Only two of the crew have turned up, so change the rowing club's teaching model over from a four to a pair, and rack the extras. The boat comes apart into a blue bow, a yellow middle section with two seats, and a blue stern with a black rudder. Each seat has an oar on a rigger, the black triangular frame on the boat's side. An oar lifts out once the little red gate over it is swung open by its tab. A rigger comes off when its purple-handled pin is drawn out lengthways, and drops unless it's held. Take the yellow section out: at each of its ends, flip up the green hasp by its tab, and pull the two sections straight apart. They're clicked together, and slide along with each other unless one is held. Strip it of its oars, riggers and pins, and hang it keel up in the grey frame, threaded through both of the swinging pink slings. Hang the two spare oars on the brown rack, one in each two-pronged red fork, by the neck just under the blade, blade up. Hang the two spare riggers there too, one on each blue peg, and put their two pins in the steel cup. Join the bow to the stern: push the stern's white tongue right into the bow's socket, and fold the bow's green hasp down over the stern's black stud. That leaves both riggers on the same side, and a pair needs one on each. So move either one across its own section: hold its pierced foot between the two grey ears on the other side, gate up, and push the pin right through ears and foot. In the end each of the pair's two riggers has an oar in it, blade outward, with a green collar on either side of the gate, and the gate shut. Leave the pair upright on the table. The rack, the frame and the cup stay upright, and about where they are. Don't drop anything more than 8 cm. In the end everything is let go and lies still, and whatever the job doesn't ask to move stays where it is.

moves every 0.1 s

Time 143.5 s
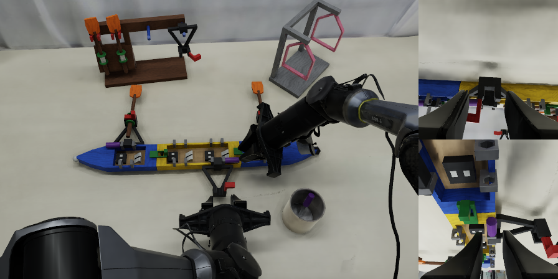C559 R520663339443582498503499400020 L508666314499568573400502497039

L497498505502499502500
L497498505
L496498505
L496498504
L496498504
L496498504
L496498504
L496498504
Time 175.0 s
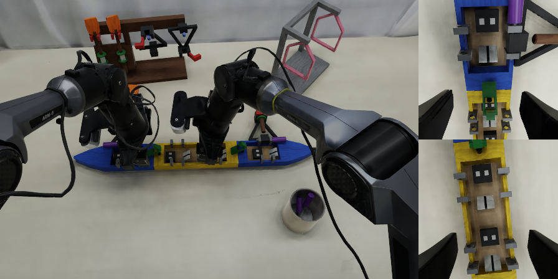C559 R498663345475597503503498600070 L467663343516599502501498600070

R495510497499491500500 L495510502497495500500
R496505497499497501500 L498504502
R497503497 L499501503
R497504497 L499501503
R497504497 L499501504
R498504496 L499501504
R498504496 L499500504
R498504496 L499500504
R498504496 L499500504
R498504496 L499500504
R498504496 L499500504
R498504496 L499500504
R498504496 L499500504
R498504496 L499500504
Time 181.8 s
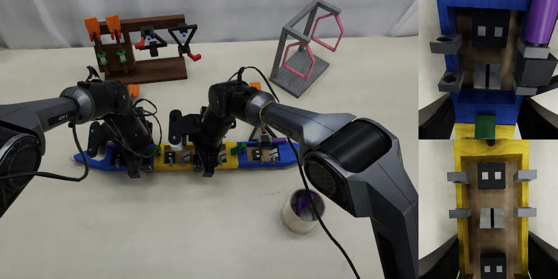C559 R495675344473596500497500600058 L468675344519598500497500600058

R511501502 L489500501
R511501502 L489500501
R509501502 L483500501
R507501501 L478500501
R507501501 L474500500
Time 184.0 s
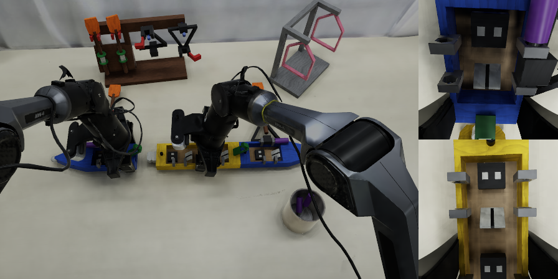C559 R496675344473596499498500600058 L457675344519598501495500600058

L497500499
hold
hold
hold
R501500501 L499500499500501501514
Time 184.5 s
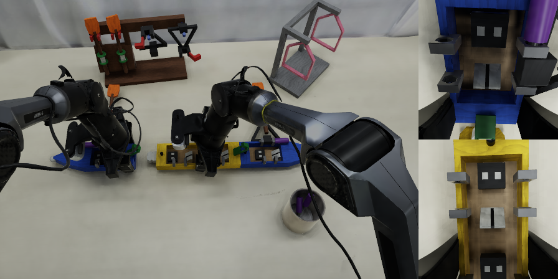C559 R496675344473596499498500600058 L456675344518598501495500600059

L499500499500501501514
R500500501499500499514 L498489500500501500509
R500500500499500499513 L499476501
R502489502500500500509 L499466502502504499500
R502477504 L501461504504508499500
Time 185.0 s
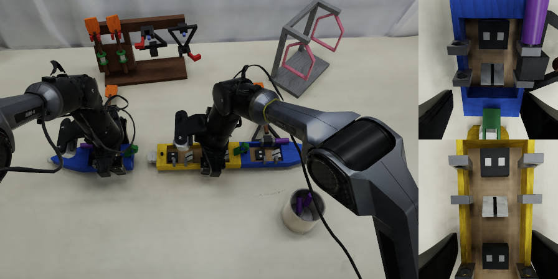C559 R500675343477597497497502600070 L453670342516599498499502600070

R507468504 L506467505506515499500
R512463505503500502500 L509474505508520499500
R522471504503500500500 L511480505508520499500
R531482502503499499500 L511483505507519499500
R536490501502499498500 L512485505507518499500
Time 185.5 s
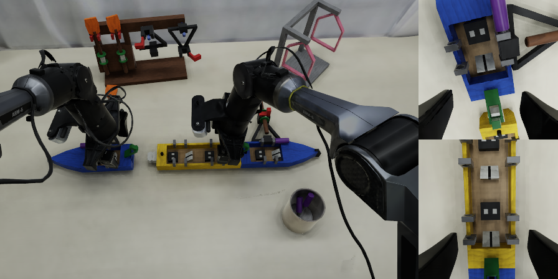C559 R510664345479598499498501600070 L453663342515599500522496598070

R537492502503499498500 L512485505507517499500
R536491503503499498500 L513485506507517499500
R536490503504499499500 L513485505507517499500
R523492503504499500500 L512487505506513498500
R524494503504499500500 L512486505506512498500
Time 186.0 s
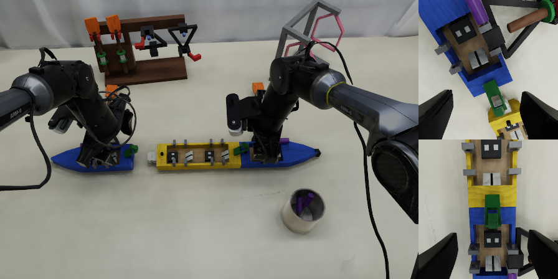C559 R528662344485599500497500600070 L454660342514599502541492591070

R527495504504500499500 L512486505506513499500
R534495505504500499500 L513485505506515499500
R524495507504500500500 L513487505506512499500
R524498507503500500500 L513486505506513498500
R527501507503500499500 L513485505507514498500
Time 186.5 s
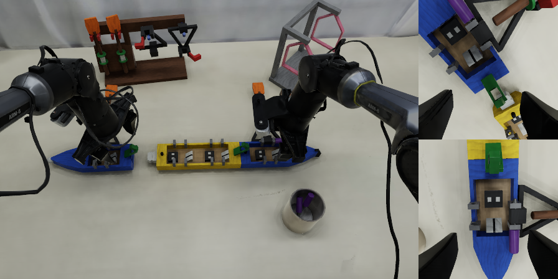C559 R542661344488599500498500600070 L455658342513599504556489582070

R533503506503500498500 L513485506507517499500
R530509506501500498500 L515484505508520499500
R525514507500499498500 L515483505508523500500
R511511507 L516481505509524500500
R502509506 L516481505509525500500
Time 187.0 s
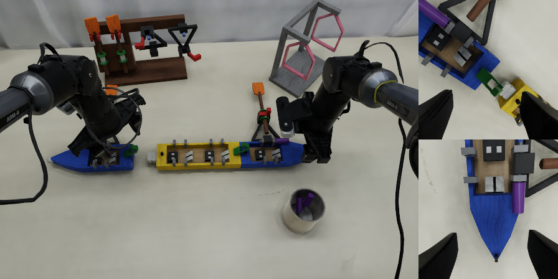C559 R554664344493600498498502600070 L457655342513599506576486563070

R495505505502499502500 L517481505509525500500
R493504505503499502500 L517482505509526500500
R493503506503499502500 L518482505509526500500
R494503506503500502500 L518483505508526500500
R493502506503500502500 L519483505508525501500
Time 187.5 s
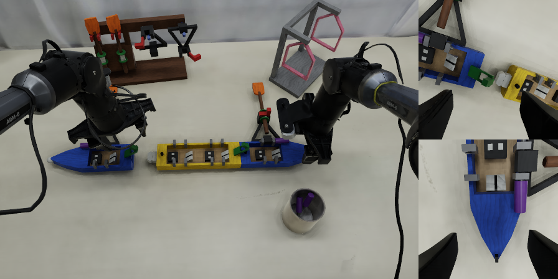C559 R554664344493600498498502600070 L460652342513599509593485532070

R493502506502500502500 L520484505508525501500
R493502506502500502500 L521487504508525501500
R493502506502500502500 L521489504507526501500
R493502507503500502500 L521491504506526501500
R493502507503500502500 L521493504505526501500
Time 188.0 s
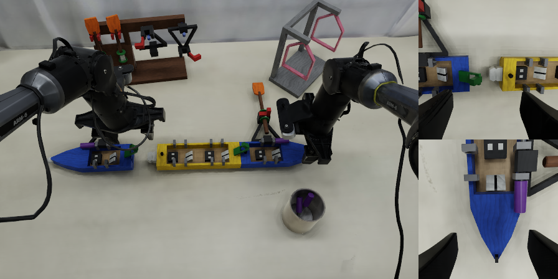C559 R554664344493600498498502600070 L464650342512599511599489498070

R493502507503500502500 L520497504504526501500
R493502506502500502500 L520500503504526502500
R493502506502500502500 L519502503503526502500
R493502506502500502500 L519502503503526502500
R493502507503500502500 L518503503503526502500
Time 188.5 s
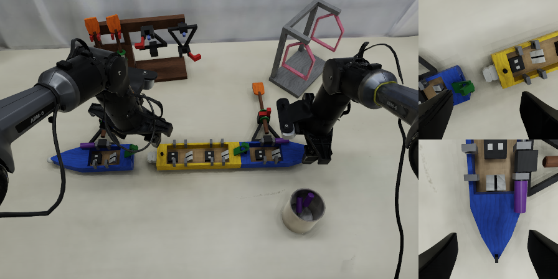C559 R554664344493600498498502600070 L467653342510599508593494463070

R493502507503500502500 L518503503503525502500
R493502507503500502500 L517504503502525501500
R493502506503500502500 L517504503502526501500
R493502506502500502500 L517504502502526501500
R493502506502500502500 L517504502502526502500
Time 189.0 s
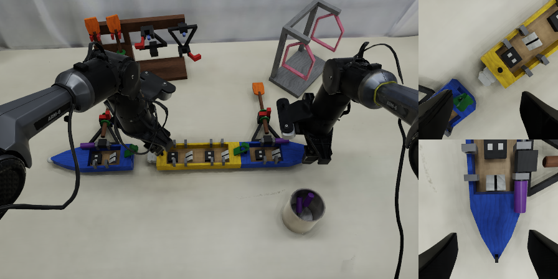C559 R554664344493600498498502600070 L469656342507600506577498437070

R493502506502500502500 L517504502501526502500
R493502507503500502500 L516505502501526501500
R493502507503500502500 L516505502501526501500
R494501506502500502500 L516506502501526501500
R494501505 L516506502501526501500
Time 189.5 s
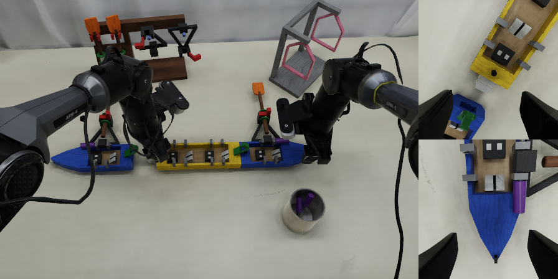C559 R554664345493600498498502600070 L471660342503600502551500414070

R494501505 L516506502501525500500
R494500505 L514502502501517499500
R494500505502499502500 L514501501500516499500
R494500505502499502500 L515501502500516499500
R494500505502500502500 L515502501501517499500
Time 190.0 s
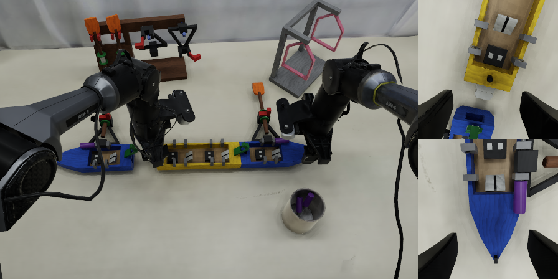C559 R554665345493600498497502600070 L472664343501600500525500403070

R494500505502500502500 L514503501501518499500
R494500505 L514503501500518500500
R494500505 L514502502500516499500
R494500505 L514500502501510498500
R494500505 L513497501501506498500
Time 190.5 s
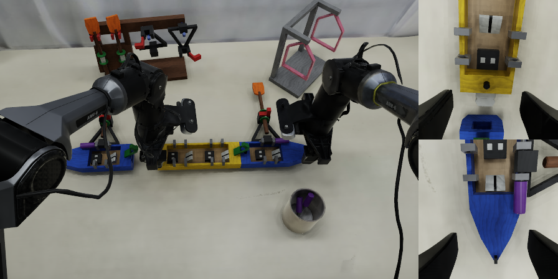C559 R554665345493600498497502600070 L473666343498600498506499400070

R495500505 L512496501501503497500
R495500504 L512496501501502497500
R497500502 L512496501501501497500
R497500502 L512496501501501497500
R498500501 L512496501501501497500
R498500501 L512496501501501497500
R497500501 L512496501501501497500
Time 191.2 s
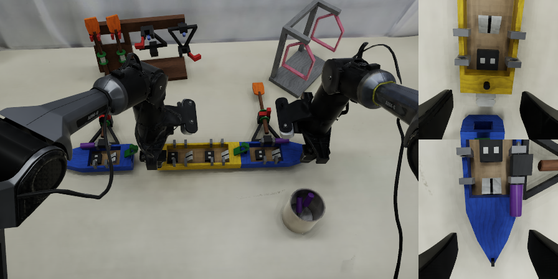C559 R554665345492600499497501600070 L473666343498600499504499400070

R498500501 L512496501501501497500
R498500501 L509497501
R497500501 L507498500
R498500501 L504499499
R498500501 L504499499
R498499501 L504499500
R497500501 L504499500
R498500501 L503499500
R498500501 L503499499
R498499501 L503500499
R498499501 L503500499
R497499501 L503500499
R498500501 L503499499
R498500501 L503499499
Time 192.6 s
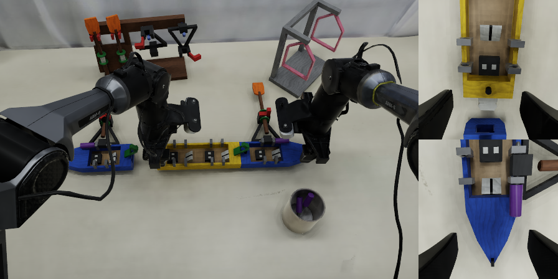C559 R554665346492600499497501600070 L475666343499600500503500400070

R497499501 L503500499
R498499501 L502500499
R498500501 L502500500
R498500501 L502500500
R498499501 L502500500
R498500501 L502500500
R497500501 L502499500
R497499501
R498499501
R498500501
R498500501
R496508500 L501508500
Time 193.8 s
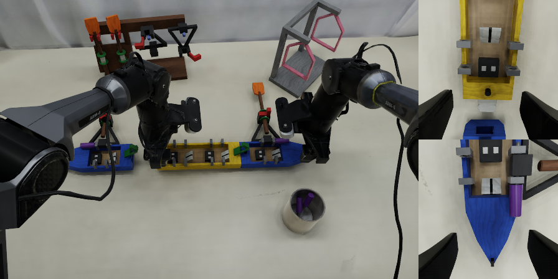C559 R554665346492600499497501600070 L475666343500600500503500400070

R495514500 L501515499
R495518500 L501519499
R496516498 L501517499
R496514496 L500515499
R496512496 L500513499
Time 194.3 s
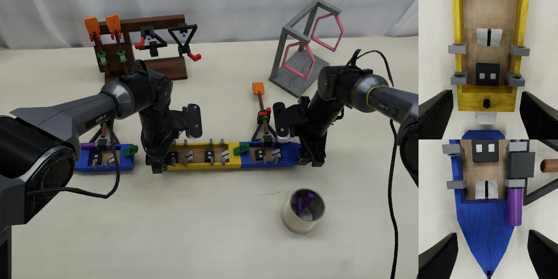C559 R553670347492600500498500600070 L475671343500600499503499400070

R496512496 L500512499
R496512496 L500512499
R497512496 L500512498
R497511497 L500512498
R497509497 L500509498
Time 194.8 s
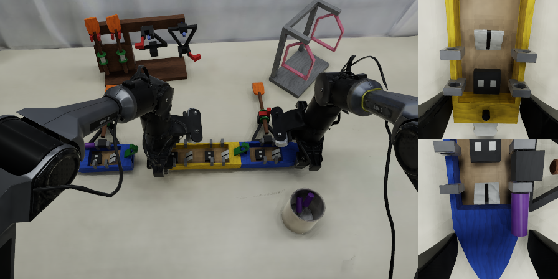C559 R553674346492600500498500600070 L476675343500600499503499400070

R497506496 L500506499
R497504496 L500504499
R497503496 L500503499
R498502496 L500503499
R498502496500500500473 L499503499500500500475
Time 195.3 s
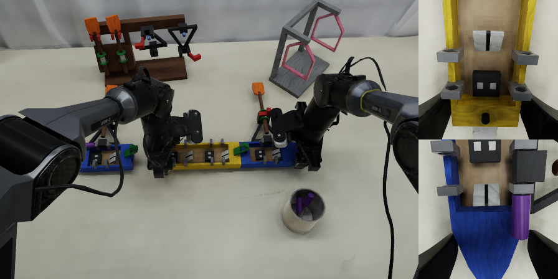C559 R553675346492600500498500600064 L476675343500600499503499400064

R498502496499500500473 L499503499500500500475
R498502497500500500486 L499502499500500500487
R497501498500500500491 L499502499500500500488
R497501498500500500491 L499502499500500500488
R497501498500500500491 L499502499500500500488
R497501498 L499502499
R497501498 L499502499
R497501498 L499502499
R498501498 L499502499
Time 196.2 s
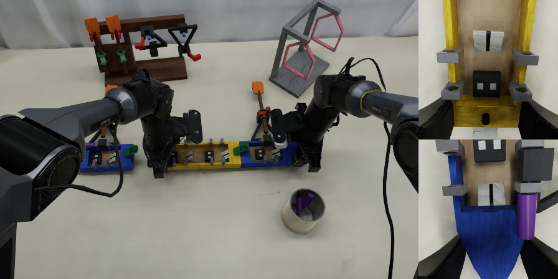C559 R553675346492600500498500600053 L476675343500600500503500400058

R498501498 L499502499
R498501498
R498501498 L499502499
R498501498
R498501498
R498501498
R498501498
R498501499
R498501499
R498501499
R498501499
R498501499
R499501499
R502501499 L497500500
R506501500 L493500500
R508500500 L491500500
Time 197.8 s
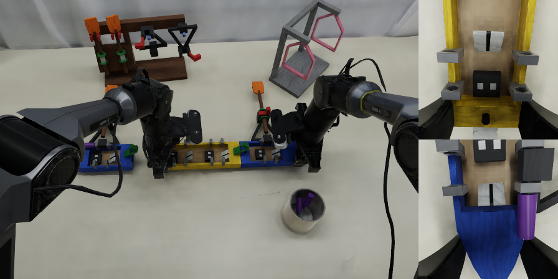C559 R553675346492600501498499600053 L476675343501600500503500400058

R511500501 L489500500
R513500501500501500490 L489500500
R516500501 L490500500
R514500500 L490500500
R514500500 L491500500
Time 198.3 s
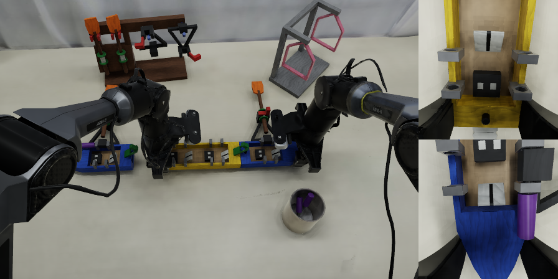C559 R553675346491600501497499600053 L476675343503600501503501400058

R514500501 L492500500
R514500501 L494500500
R520500500 L494500500
R525500500 L494500500
R529501496499499499490 L494500500
R532501492499497498490 L494500500
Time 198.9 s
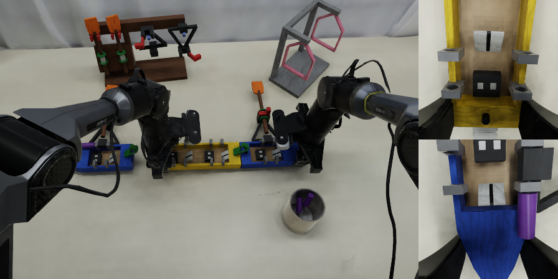C559 R554675346489599502497498600053 L476675343503600501502501400058

R533501489499496498490 L494500500
R530501488499495498490 L494500501
R525501487499494498490 L494500501
R520501489498495498490 L494500501
R518501490498495498490 L494500501
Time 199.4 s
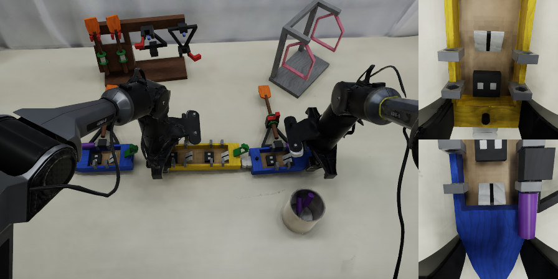C559 R559675343490599502491497600053 L476675343503600501502501400058

R518501490498496498490 L495500501
R519501488497496498490 L495500501
R520501488497496499490 L496500501
R518501490497497499490 L496500500
R516501492498498499490 L496500501
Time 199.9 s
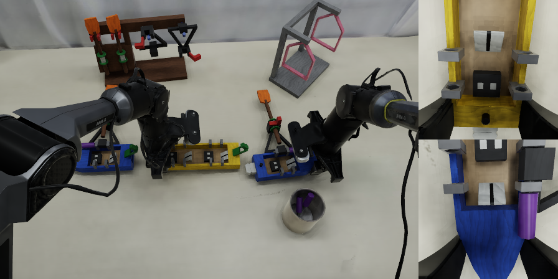C559 R561675341490599502486497599053 L475676343502600500503500400058

R514501494 L496500501
R514501495 L496500501
R514501495 L496500501
R514501495 L496500500
R514501495 L497500501
R513501495 L497500501
R513501495 L497500500
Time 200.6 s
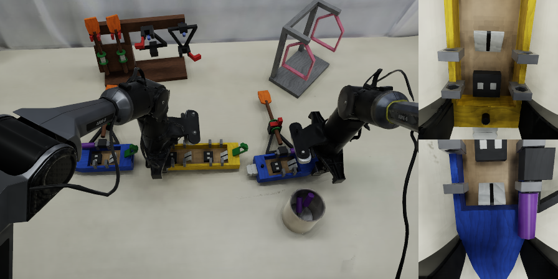C559 R561675340490599502485497599053 L475676342502600500503500400058

R511501496 L497500500
R511501497 L497500500
R510500497 L497500500
R510500497 L497500500
R510501497 L497500501
R510501497 L497500500
R510500497 L498500500
R510501497 L499500501
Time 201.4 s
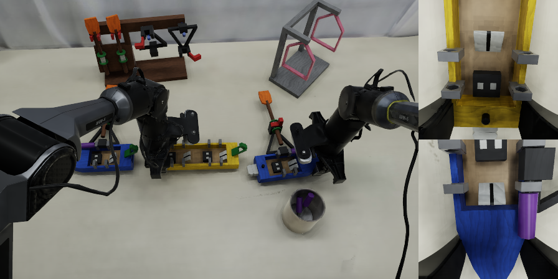C559 R562675340490599502485497599053 L475676343502600500503500400058

R510501497 L499500500
R510500497
R510500497
R505501498
R500501499500499500490
R500501499500499500514
R501501499499500500513
R502501499499500499509
R503499502
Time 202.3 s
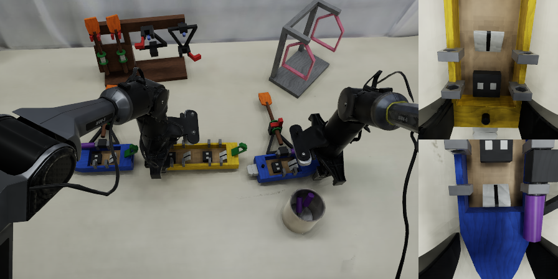C559 R561676339490599501485498599065 L475676343502600500503500400058

R503499502
R503498502
R505487502
R507475503
R506464501500505501500
R503457501501509503500
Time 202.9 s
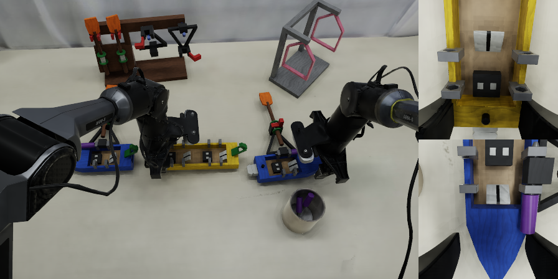C559 R561670338490599500485499599065 L474676343502600500503500400058

R499461499502516505500
R496467497501521507500
R493472495500525509500
R492475492499526510500
R491475492499526511500
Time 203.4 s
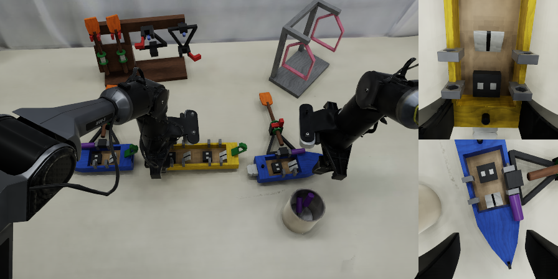C559 R558659335481598504513498599065 L474676343502600500503500400058

R491475492499526511500
R491474492498525511500
R491474492498525511500
R491474492498525512500
R491475493497525512500
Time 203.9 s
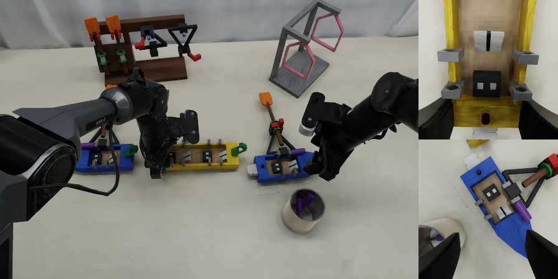C559 R553652332471595509541504591065 L474676343502600500503500400058

R491474493497524512500
R491474493497524513500
R490474492496524513509
R490474492496523514509
R490473492496523514505
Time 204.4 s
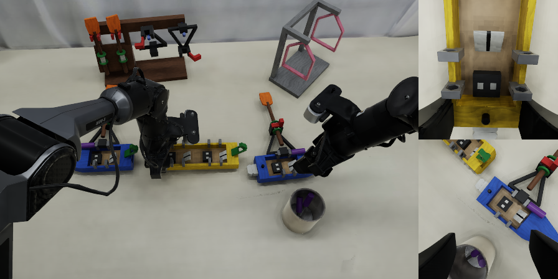C559 R548643327459590516568519571073 L474676343502600500503500400058

R490473492496523514500
R490473492495522515500
R490473492495522515500
R490472492494521516500 L500489500
R489472492494521516500 L500477500
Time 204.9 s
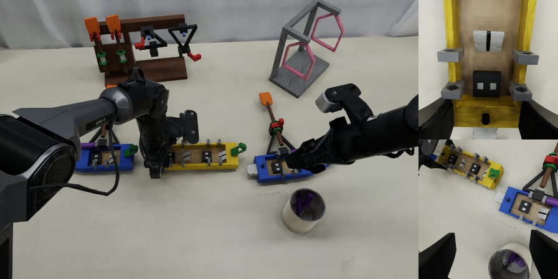C559 R543634323448582523580538547074 L473675342500600499503499400058

R489472492494520517500 L501467500503501500490
R489472492494520517500 L505458501506501499490
R489471492493519517500 L514455504515503497490
R489471492493518518500 L521455506523505495490
R488471491492517519500 L525458505527507493490
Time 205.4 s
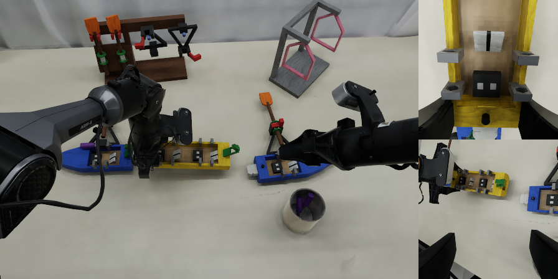C559 R538626320439574529579557523074 L469667340494600505500505400058

R488471491492517519500 L528460508529509491490
R488470491491516519500 L529459509529509489490
R488470490491515519500 L530459509529509487490
R487469489491514520500 L531457508528510484490
R486469489491513520500 L531456507527510482490
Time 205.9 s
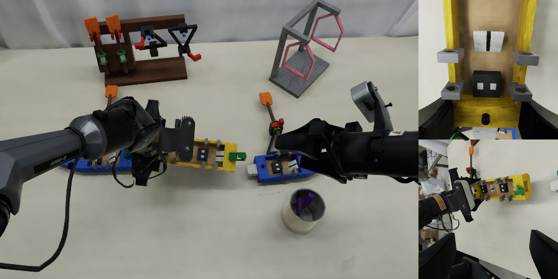C559 R532615315428560536563578495074 L472658340501592539487539409058

R486469489490511521500 L531454506526511479490
R486469489489510521500 L532453506525511478490
R485469488488509521500 L533451505523512476490
R485469487488508521500 L533449504521512474490
R486469487488507521500 L533447503520513473490
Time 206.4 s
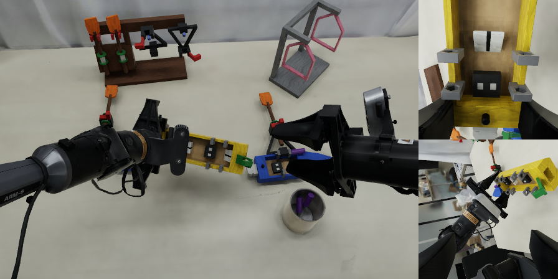C559 R527606311420545538537589472074 L478650340526578557483562424058

R486469487487506521500 L530445503519513472490
R486468487486504521500 L530443503516513471490
R486469486486503521500 L530441501513514470490
R486469486486502520500 L531441497510517470490
R486469486485501520500 L531441495509518470490
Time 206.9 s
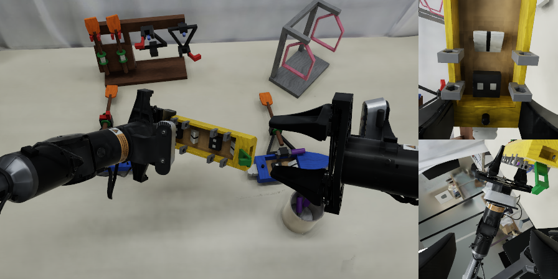C559 R521596306412530536510587451074 L483639340555558560490576436058

R487469487485500519500 L529441494507518471490
R488470487485499519500 L528440494505519473490
R492477490491499513500 L526443494504519476490
R496483494497499508500 L524446495503518479490
R499488496500499503500 L521452495503516482490
